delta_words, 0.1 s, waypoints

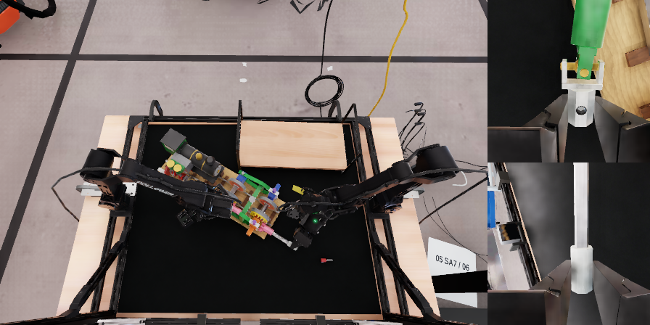R 153 982 152, -55 63 -55, 34 77 53, 15. L -142 998 278, -1 98 19, 80 -11 60, 17. Camera 1043, -1 91 41, 100 1 0

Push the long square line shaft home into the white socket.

R left 5 away 2 tipaway 12 tipright 7 close 15 L right 11 up 8 away 19 tipnear 2 ccw 8 tipright 3 close 15
